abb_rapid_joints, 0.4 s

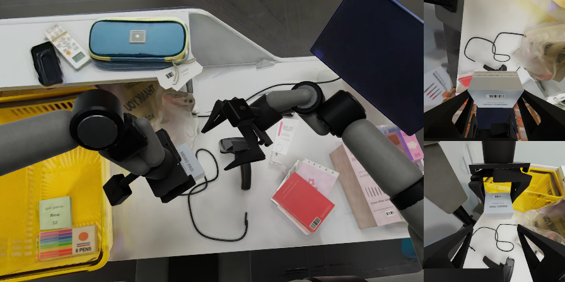R joints -34 68 -33 -120 39 0 -86, 343 -75 308, -45 75 -49, 86 50 -2, 87. L joints -71 47 -62 -129 -67 -72 -36, 303 10 285, 13 -23 -97, 86 51 0, 74. Camera 145 -58 896, 34 -1 -94, 1 -100 1
T_ROB_R: MoveAbsJ [-33.8,67.8,-32.9,-119.7,39.0,-0.5,-86.3], vmax, fine, tool0;
T_ROB_R: g_MoveTo 87.1;
T_ROB_L: MoveAbsJ [-70.6,46.6,-61.7,-128.6,-67.5,-72.0,-36.0], vmax, fine, tool0;
T_ROB_L: g_MoveTo 73.9;

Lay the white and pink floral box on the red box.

T_ROB_R: MoveAbsJ [-34.7,66.3,-32.8,-119.3,38.0,-0.1,-86.3], vmax, fine, tool0;
T_ROB_R: g_MoveTo 88.0;
T_ROB_L: MoveAbsJ [-71.9,46.5,-62.6,-128.1,-68.3,-71.7,-34.6], vmax, fine, tool0;
T_ROB_L: g_MoveTo 33.6;
